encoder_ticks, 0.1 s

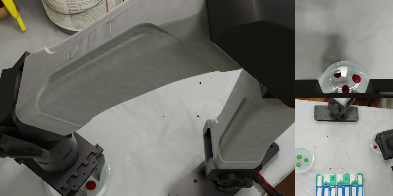R joints 50 90 49 -46 1 37, 124 184 29, 5 2 -100, 23 -97 -1, 27. Camera -21 186 558, 34 -29 -89, -64 -76 0
2621,3070,2603,1525,2064,2468,27

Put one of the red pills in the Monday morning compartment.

2623,3106,2612,1522,2063,2453,27
